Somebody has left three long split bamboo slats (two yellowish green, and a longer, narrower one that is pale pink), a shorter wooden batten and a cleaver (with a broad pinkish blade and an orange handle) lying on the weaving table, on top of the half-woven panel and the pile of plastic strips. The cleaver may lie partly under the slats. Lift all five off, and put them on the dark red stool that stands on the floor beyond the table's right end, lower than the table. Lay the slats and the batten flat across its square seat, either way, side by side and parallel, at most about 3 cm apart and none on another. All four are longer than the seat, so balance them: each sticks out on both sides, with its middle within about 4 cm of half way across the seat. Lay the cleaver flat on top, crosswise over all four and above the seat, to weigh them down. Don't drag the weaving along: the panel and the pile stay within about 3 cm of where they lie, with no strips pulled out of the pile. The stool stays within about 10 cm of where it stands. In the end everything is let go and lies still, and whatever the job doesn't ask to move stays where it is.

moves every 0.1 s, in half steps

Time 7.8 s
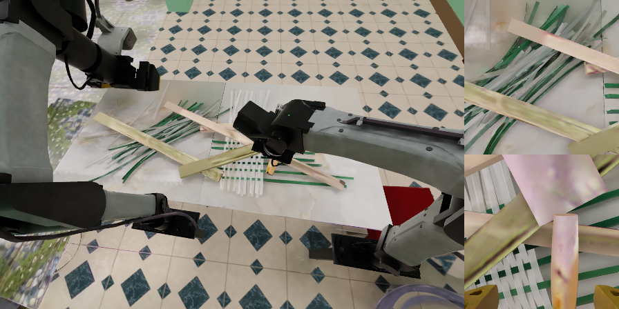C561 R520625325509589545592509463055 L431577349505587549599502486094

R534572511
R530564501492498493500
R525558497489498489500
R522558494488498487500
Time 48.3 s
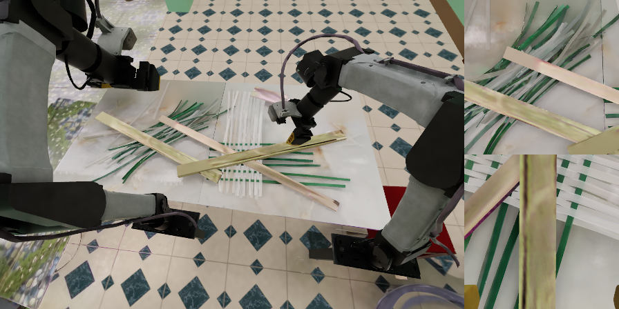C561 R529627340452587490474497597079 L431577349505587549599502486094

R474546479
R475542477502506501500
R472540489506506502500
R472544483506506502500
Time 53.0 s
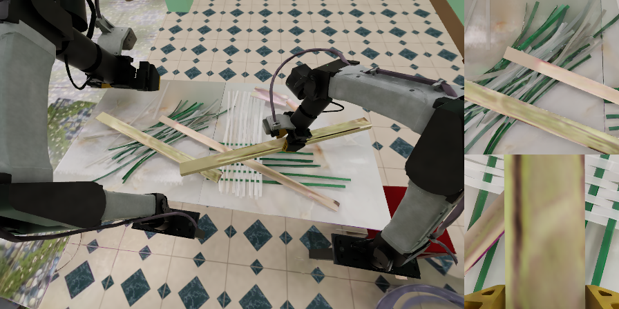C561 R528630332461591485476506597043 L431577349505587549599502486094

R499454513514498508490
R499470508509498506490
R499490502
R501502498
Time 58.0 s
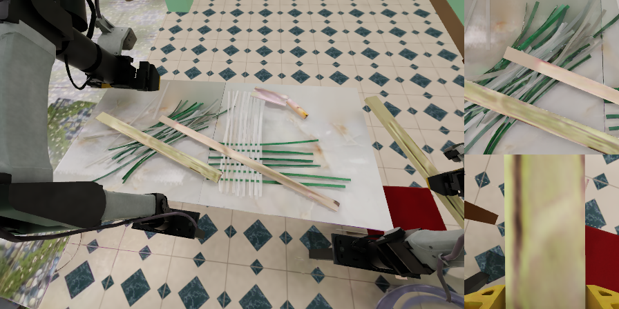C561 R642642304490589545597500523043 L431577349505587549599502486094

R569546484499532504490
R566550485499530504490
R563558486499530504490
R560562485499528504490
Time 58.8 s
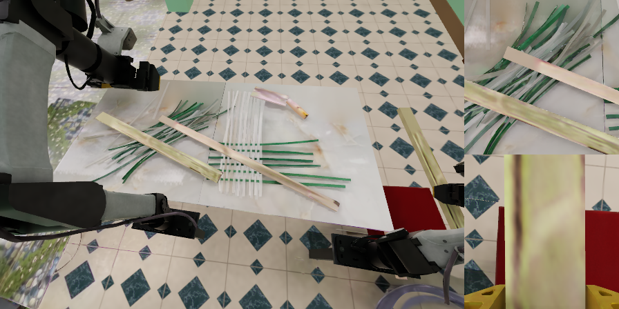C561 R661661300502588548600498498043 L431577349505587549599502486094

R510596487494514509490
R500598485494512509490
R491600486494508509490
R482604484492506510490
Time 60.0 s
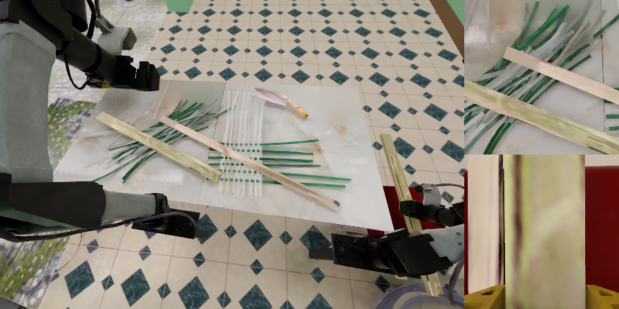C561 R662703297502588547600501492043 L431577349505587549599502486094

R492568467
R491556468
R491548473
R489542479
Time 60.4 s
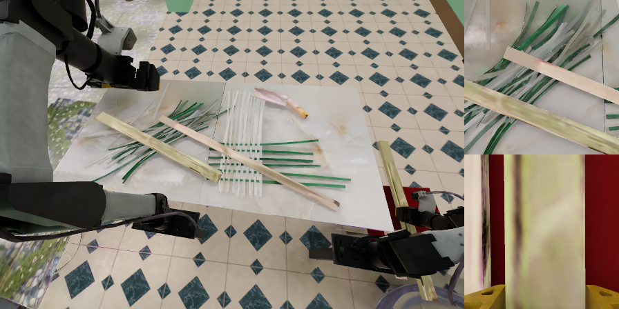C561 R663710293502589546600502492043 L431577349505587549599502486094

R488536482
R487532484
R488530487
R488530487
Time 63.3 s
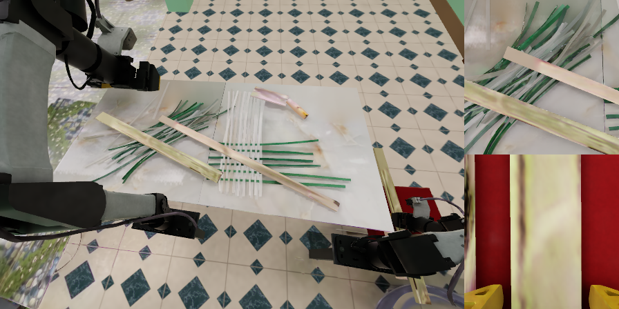C561 R662717290503589546600501493050 L431577349505587549599502486094

R492502499
R494502498
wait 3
R506492500501500498500
R516486504501500496500
R524466505501500492500
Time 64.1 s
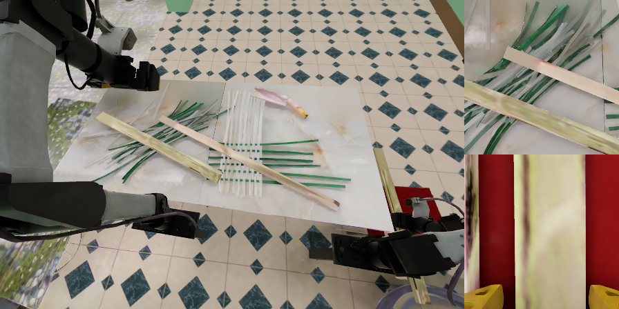C561 R661717289502589546600501493049 L431577349505587549599502486094

R532446506502500490500
R529414507502500490500
R533388509503500488500
R520370510501498486500
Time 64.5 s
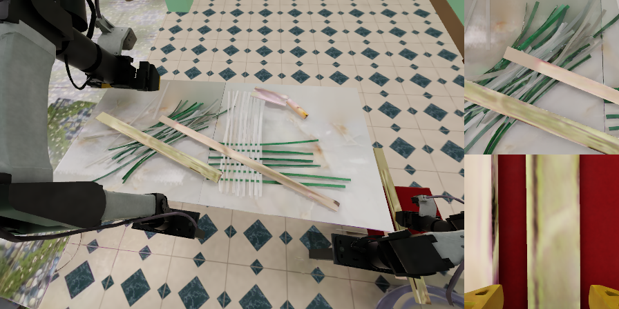C561 R661709289502589546600502493049 L431577349505587549599502486094

R506364513500496485500
R481368514497492486508
R472372517493490484508
R464376520493488484510
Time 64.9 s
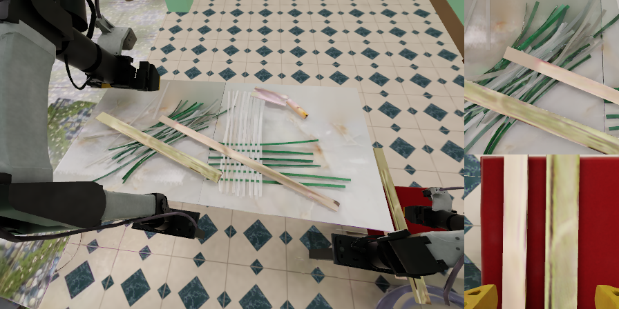C561 R655686290504589545600498496058 L431577349505587549599502486094

R463378518492488482506
R464378516492490482506
R461380517492490482500
R461380517495490481500
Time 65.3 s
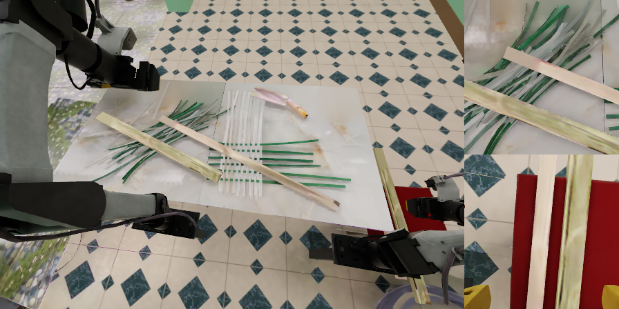C561 R646667292505591542600493503065 L431577349505587549599502486094

R459382516495490481500
R460386514494492483500
R463390513494492483500
R474414511496496483500
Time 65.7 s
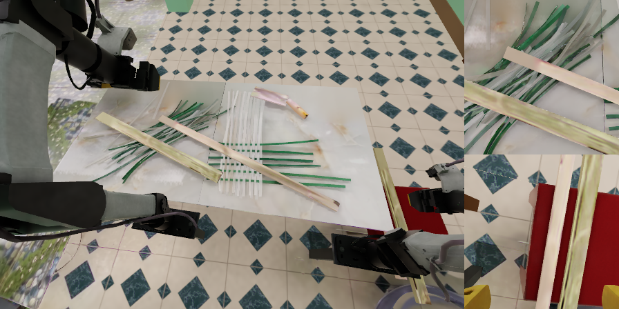C561 R636651294506592539599490509065 L431577349505587549599502486094

R493430512498496482500
R509452510499500487500
R515464510501500487500
R523468513501500487500
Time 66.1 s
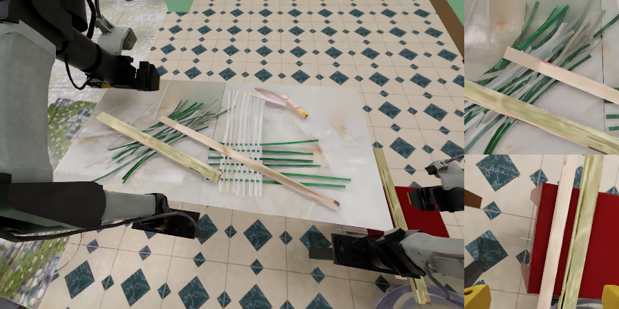C561 R633647293507592537599489509065 L431577349505587549599502486094

R521470513503498488500
R521470513503498488500
R521470513503498488500
R517476511503498488500
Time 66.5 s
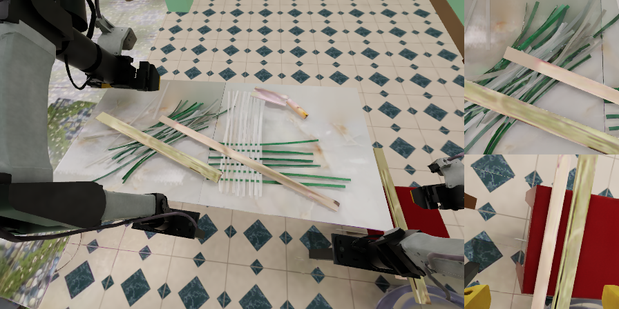C561 R635645295510592538598486510065 L431577349505587549599502486094

R510484506503500493500
R504494501
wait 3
R500498504500498500500
R497496514
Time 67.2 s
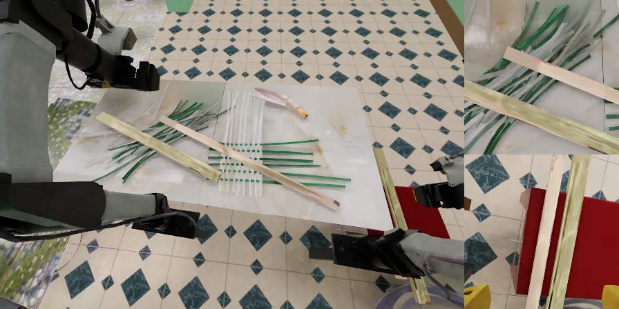C561 R636643295512591539598483510065 L431577349505587549599502486094

R493492529500492500500
R484490545499490504500
R476488560500486506500
R463492571499484508500
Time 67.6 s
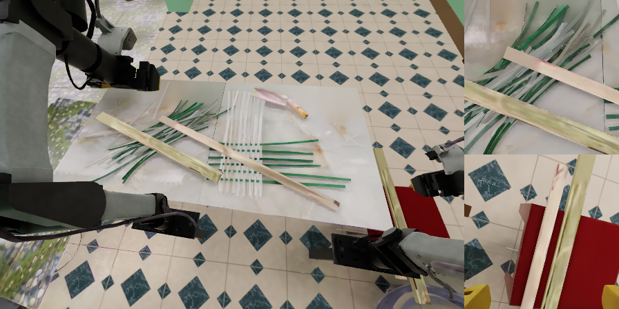C561 R634639305510591541597481518065 L431577349505587549599502486094

R449492581498482510500
R435490593496482509500
R422486600496480511500
R406486603496480511500
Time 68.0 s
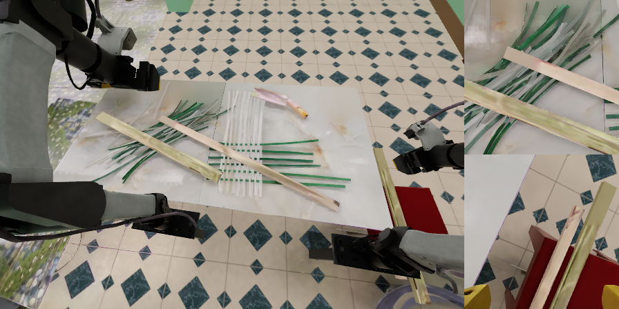C561 R622635322501590543593483534065 L431577349505587549599502486094

R387486602496478511500
R369486597494478510500
R351486589494478510500
R335486579494478510500
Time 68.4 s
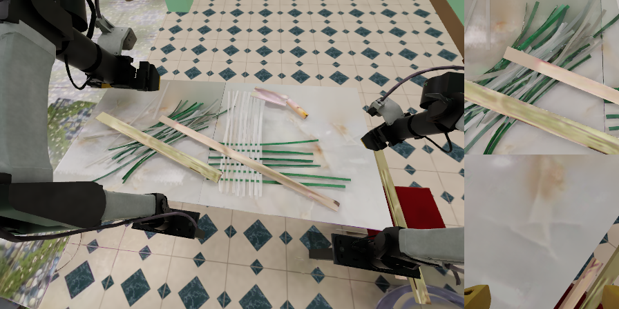C561 R598630340489590542585486551065 L431577349505587549599502486094

R320488564492478510500
R309490547492478510500
R303494530490478509500
R301496509490478509500
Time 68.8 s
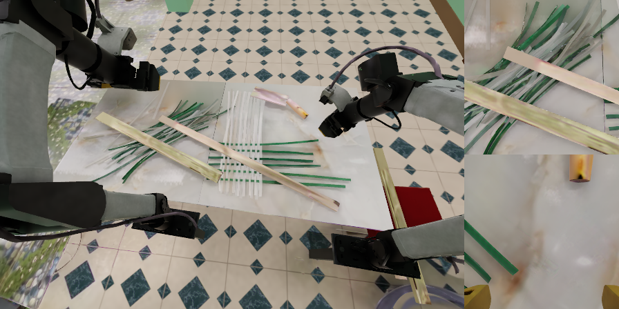C561 R564625349477589539573490567065 L431577349505587549599502486094

R302498490491480507500
R307498471491480507500
R319500457490482505500
R334504445490484505500
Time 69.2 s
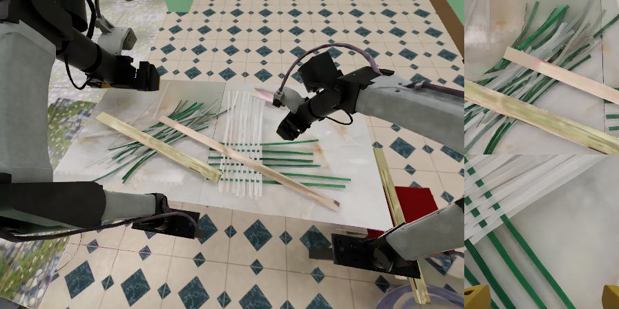C561 R529621343466588532560494580065 L431577349505587549599502486094

R350508439490486503500
R370510436488490502500
R392512440489492500500
R417514450492494499500
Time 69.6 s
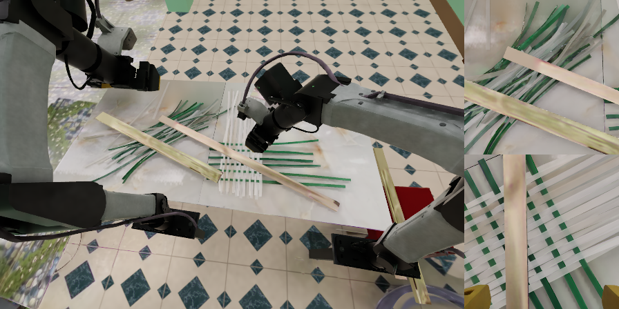C561 R505618332459588526551499586065 L431577349505587549599502486094

R440518461494496498500
R465522475495500496500
R486524492496502494500
R497524503496504494500
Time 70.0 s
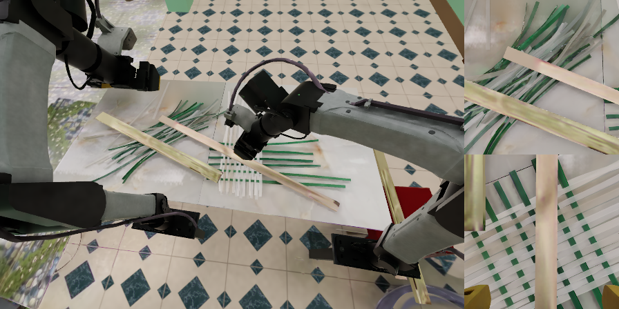C561 R499618327458587524549500587065 L431577349505587549599502486094

R502522505496504494500
R503524503496502494500
R503524503496502494500
R503524503496502494500
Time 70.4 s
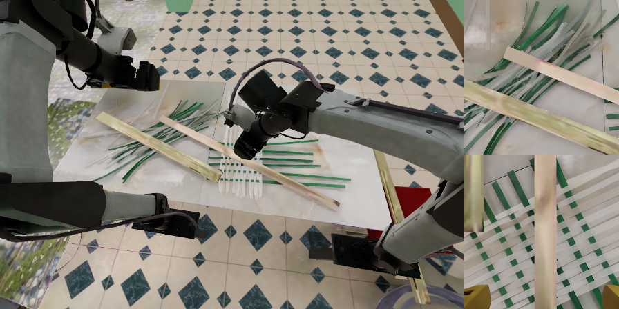C561 R499619328459588524550500586065 L431577349505587549599502486094

R503520503498500495500
R503512503
R501504503
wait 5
R495510502 L498506499500494500500
R491520505501500503500 L497514497498488499500
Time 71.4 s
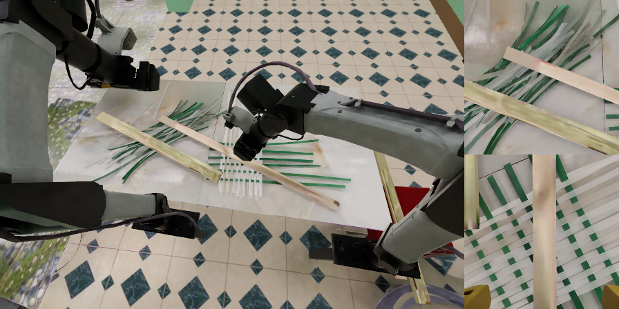C561 R498621328460589523551500586065 L431578349505587549599502487094

R480544513503500503500 L494530493496474500500
R473566513503500503500 L493542486494464500500
R487572501 L490530487496468500500
R490586494495500496500 L486530486496462500494
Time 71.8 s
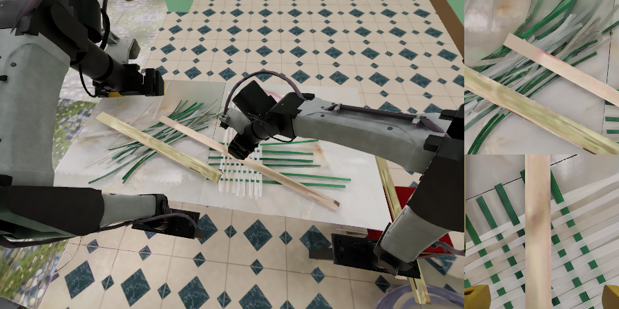C561 R494627333457586527551499586065 L431583348500589546600501499093

R482584497498500499500 L487534489496460500494
R482580497 L488536487496460500500
R493596491490500492500 L485540488496454500500
R497602490489500489500 L484544485496450499500
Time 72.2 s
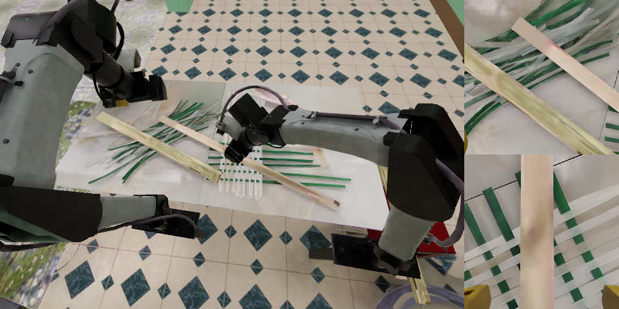C561 R489638335456586527550498586065 L430590346493591541599501516089

R501580487491502490500 L485532488498458499500
R504564484491502490500 L484536487498454499495
R504546484492500493500 L484540487498450499495
R503534486493500495500 L483552483494444498495
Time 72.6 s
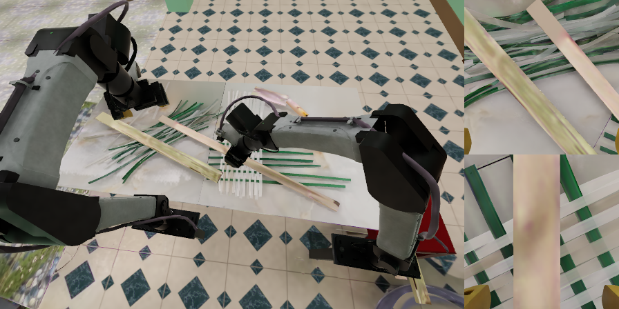C561 R490647335460588524550499586065 L429597344486592535593500537084

R503524488 L481554482496440499500
R502512490 L482556484496440499500
R501508492 L481558484496438499500
R501508492 L482558486497440497495
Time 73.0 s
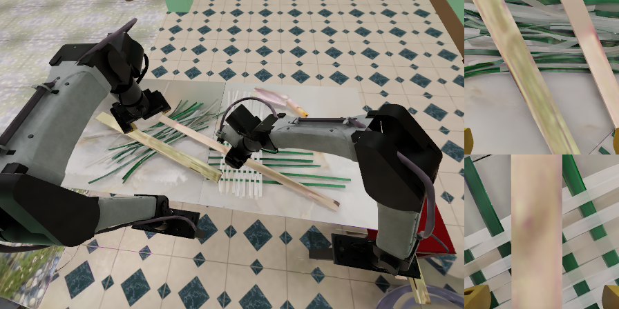C561 R490648334461589524550499586065 L427605342479594528580500560081

R501508492 L484556487495444496495
R501508492 L487546489494454498500
R501508492 L487538490496460499500
R503508493 L488534493497466501500
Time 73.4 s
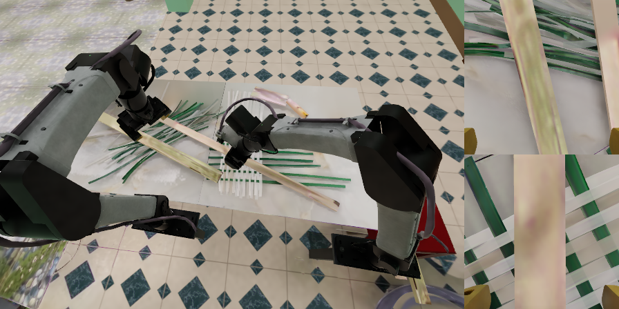C561 R490649334461589523550500586065 L426611340478595521565499576077

R504508495 L488532493497470501500
R503504497 L488530493497474503500
L488528493497476503500
L488528493497478503495
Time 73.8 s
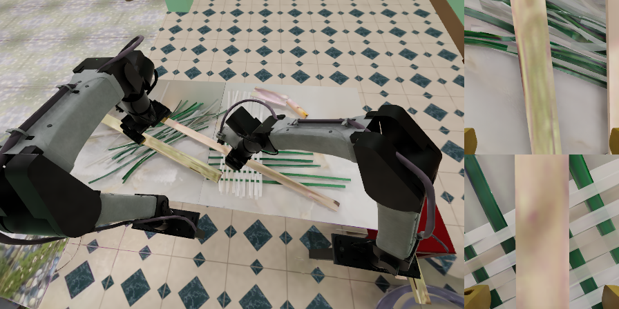C561 R490649333461589523551500586065 L426615340477596518557498582076

L488528493497478503495
L488524491497482503500
L490518494497486503500
L489514496496490505500
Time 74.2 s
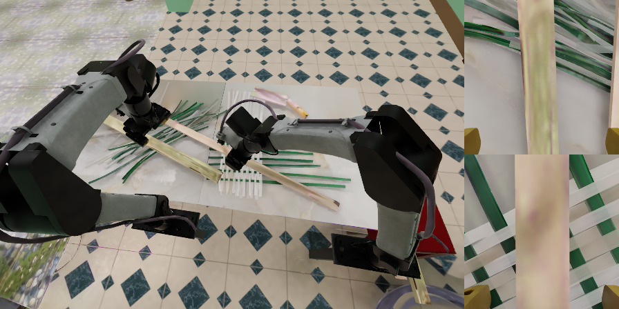C561 R490649333461589523551500586065 L426617339477596516552498586073

L491512496496492505500
L489510496496494505500
L489510496498496506500
L491508496498496506500
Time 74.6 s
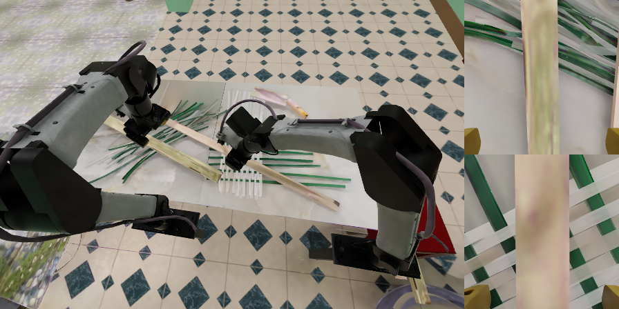C561 R490649333461589523551500586065 L425618339475596515550499586073

L493506497
L496502499
hold
hold
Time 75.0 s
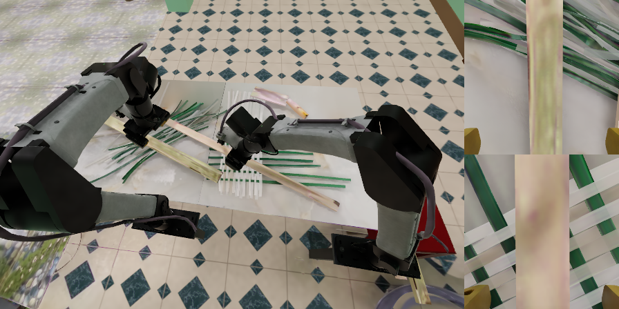C561 R490649333461589523551500586065 L425618339474595515549500587073

hold
hold
R499500502500500500460
R499500502500500500460
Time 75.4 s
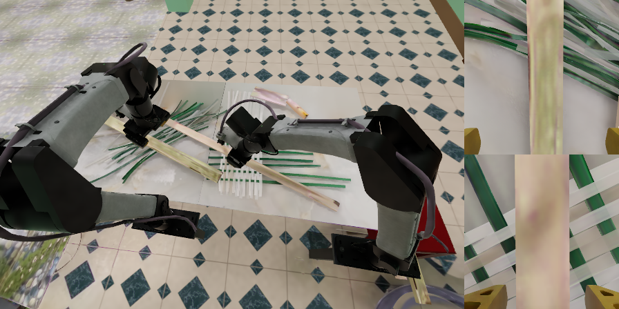C561 R490649333461589523551500586037 L424618339473595514549500587073

R499500502500500500460
R499500502500500500472
R499500502500500500472
R499500502500500500472
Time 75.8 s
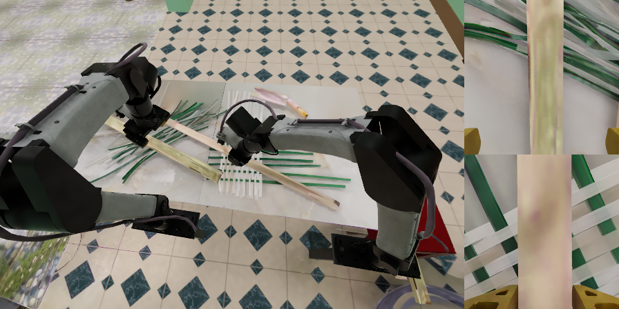C561 R490649333461589523550500586029 L424618339473595514549500587073

R493470506506500507490 L497506501
R489440511511500511490 L494514504503500499500
R483412515515500517490 L491518505505500498500
R483412515515500517490 L491514501
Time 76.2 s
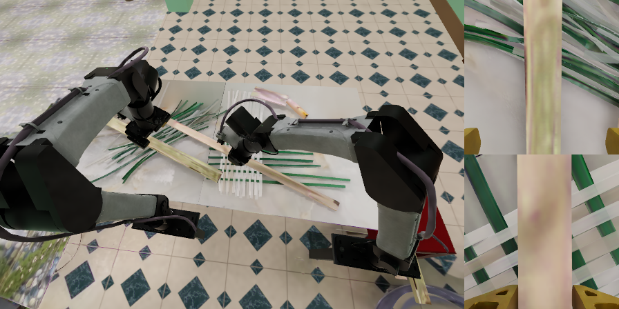C561 R490648333460589524550500586029 L424621339473595515548499588073

R497398512512500513490 L483530504509502499500
R514392508509500510490 L476550512515504500500
R516400508508500507490 L480544503512504498500
R518396514508500507490 L478546500507504498500
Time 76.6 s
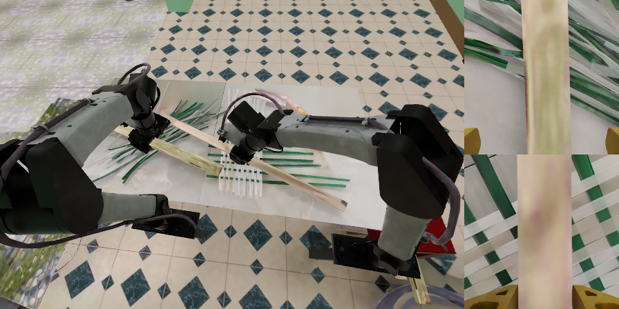C561 R493642331462590522550500586029 L420630341472594521547494588073

R528396517505500504490 L479550509512506498500
R530394523505500504490 L479554509510506497500
R519384527509498510490 L489550500497506497500
R511382526512496513490 L498540499489506496500
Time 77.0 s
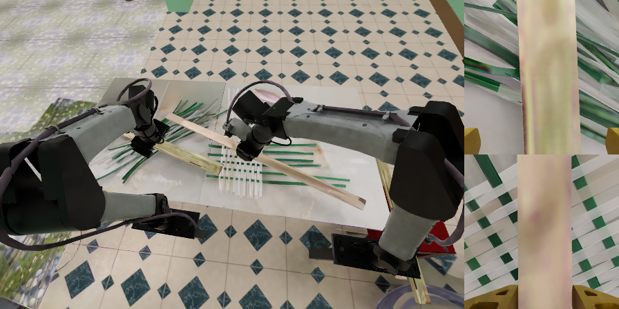C561 R499636331468593519552501585029 L417638343472593524547491588073

R506386522512496513490 L502538501487506495500
R503394520512496513490 L501530503489504496500
R502402518512496513490 L501524503491504496500
R502410516512496513490 L500518504493504495500
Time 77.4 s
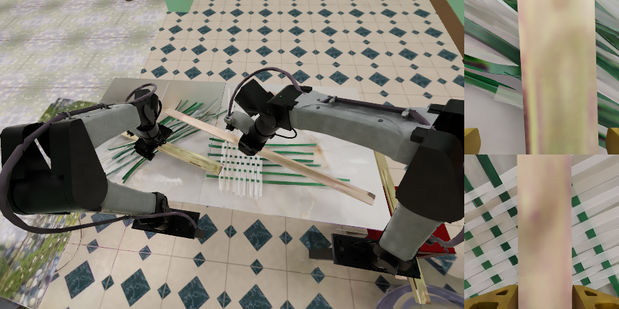C561 R501630332468593518551501586029 L417644342473595518547497588073

R502414516511496515490 L500512506495504496500
R502414516511498515490 L500510506495504496500
R502414516510498513490 L501508509495504496500
R500412515510498513490 L502506512
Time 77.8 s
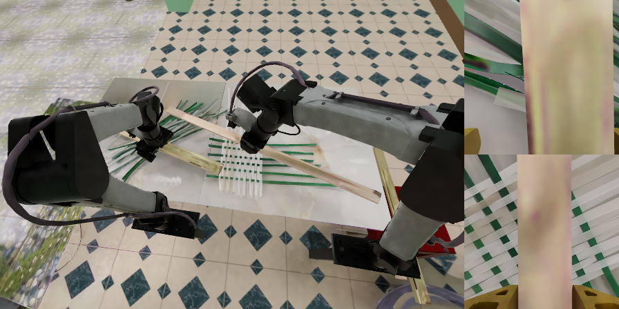C561 R502627332469593518551501586029 L417647341473596513547501588073

R498416516511496515490 L501502513500502496500
R499426514511496515490 L500496515
R499432513512498513490 L500492515
R498432510512498513490 L502490518
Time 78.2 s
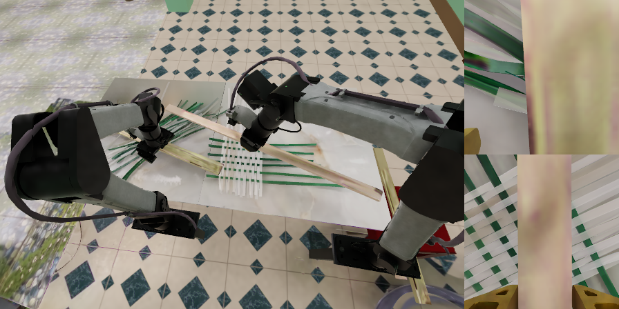C561 R502626333468593518551501586029 L417648341474596511547502588073

R498432510510498513490 L502490518
R498434510510498513490 L500490517
R496442511510498513490 L500490515
R497462507507498509490 L501494509
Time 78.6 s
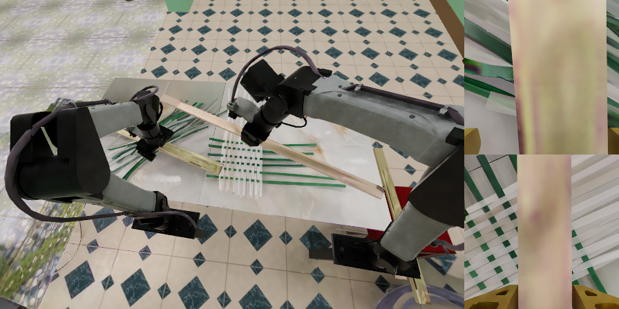C561 R502618334464591522551500586029 L417647342475596513548500588073

R497488503 L500496504
R497504501
R497508501
R499508502
R499506502
R499508502
R499506502
R499506502
R500508500
R500506500
R500506500
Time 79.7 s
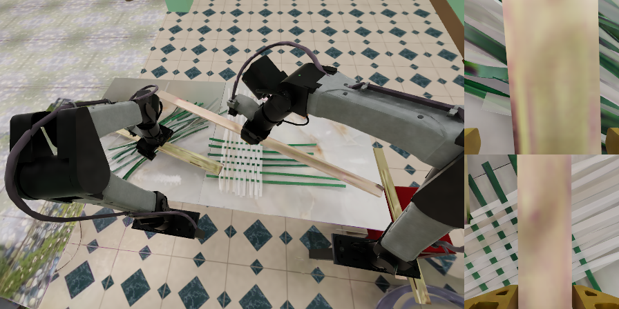C561 R502616334462590522550500587029 L417647343476596514548500588073

R516508502499504497490 L500498500500494500460
R535508505499506497490 L500498500500488500460
R562508507499512497490 L499498497499490502460
R585510501499516497490 L500502496497492501467
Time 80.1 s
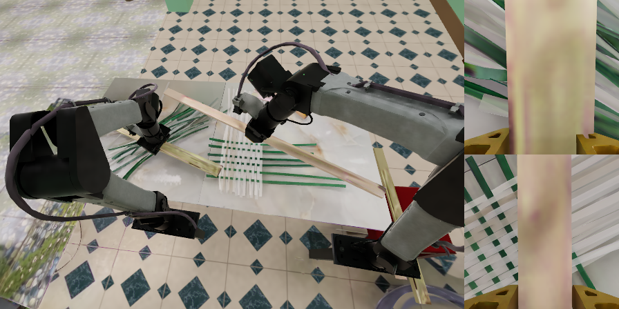C561 R507618337464590523554500584029 L417646344476596514546499589032

R588500496498516499490 L500502496497496501469
R587490498502514501490 L500502496499496502470
R587492498502514501490 L500502496499496502470
R588500494500514500490 L500502496
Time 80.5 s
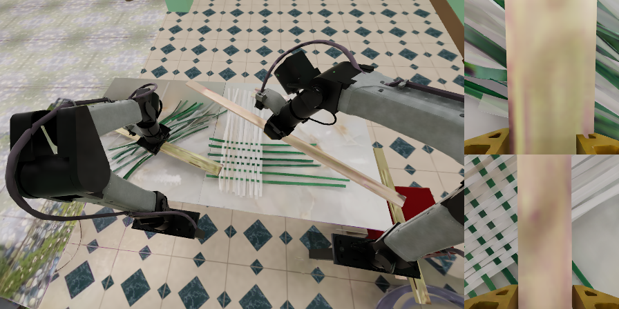C561 R522618339466590527563500578029 L417646344475596514544499590032

R591504493498514499490 L500502496
R589506492498514499490 L500502496
R587504491500514500490 L499502497
R586506489500514500490 L498484506506500502490
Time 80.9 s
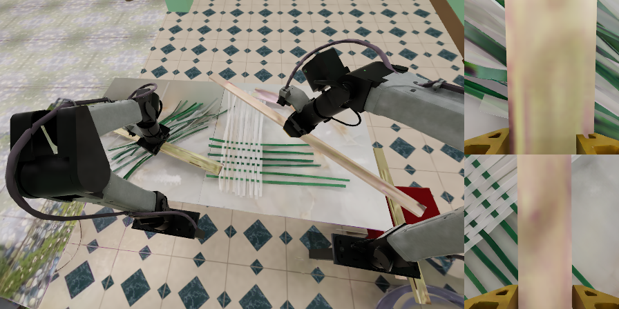C561 R536618340469590531570500571029 L416646343475596513543499590032

R589506488500512500490 L496468516512500503490
R587508487500512500490 L497452525520500504490
R585510486500512500490 L499442525525502503490
R583512486498512499490 L497438525527502502490
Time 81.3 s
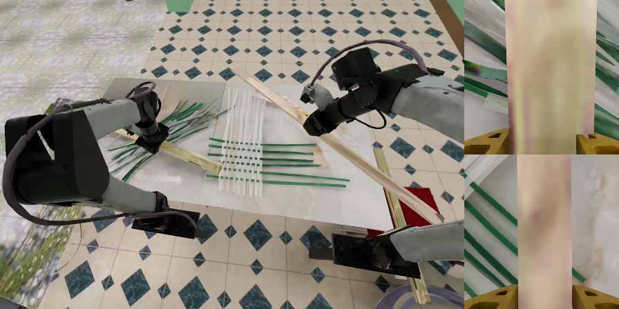C561 R551618341472590534577499563029 L416643344474595517543496590032

R581512485497512501490 L497440518525502503490
R582514483497512501490 L498450510512502503490
R583516481497512501490 L501458503500502500490
R579516480500510500490 L499462502494502500490
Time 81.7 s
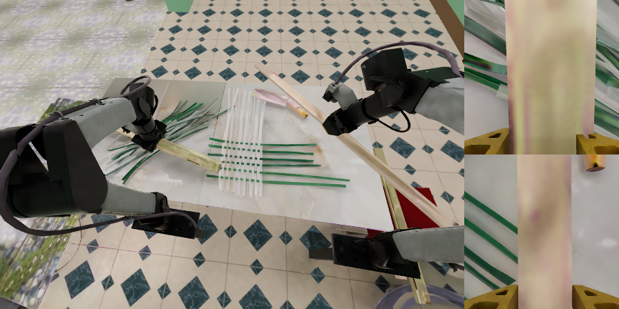C561 R567619342476590537584500555029 L416638342474595517543496590032

R577518479500510500490 L499470508496502500490
R578520477497510501490 L501482509496502500490
R576520476497510501490 L500492506494502500490
R574522476497510501490 L499492508
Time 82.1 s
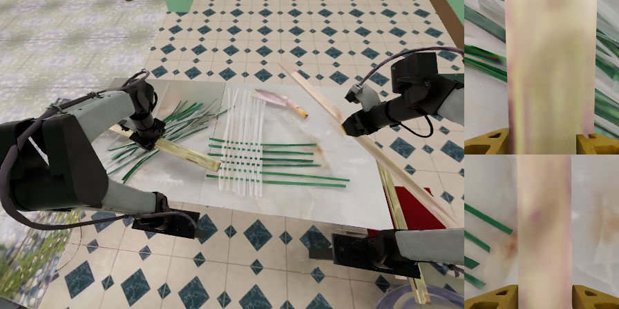C561 R581621341480590539589500546029 L416637341475596510543501590032

R572522475499510502490 L499490513
R572520477499510502490 L499488513
R571522472499510502490 L500488511
R569524471499510502490 L500488511
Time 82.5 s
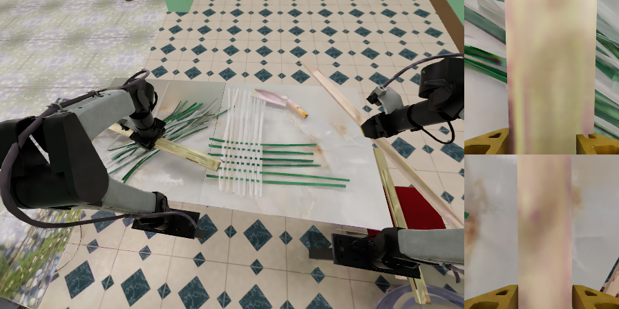C561 R596623339484589542593499537029 L416636342475596510543501590032

R567528471497510501490 L499490508
R566530470497508503490 L500492506
R566534468497508503490 L499494502
R564542467496508505490 L499496502
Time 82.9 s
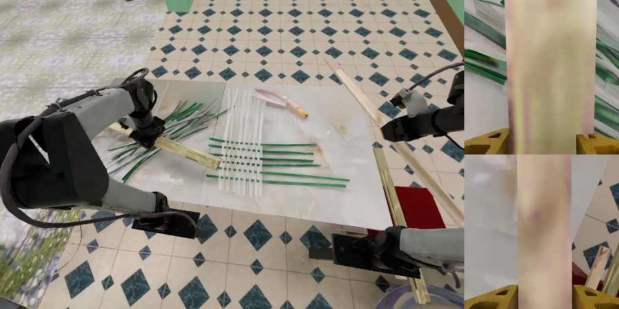C561 R611624337489588546596497528029 L416636343475596511543501590032

R561550466493508506490
R558554463493508506490
R556554462493508506490
R557554460493508508490
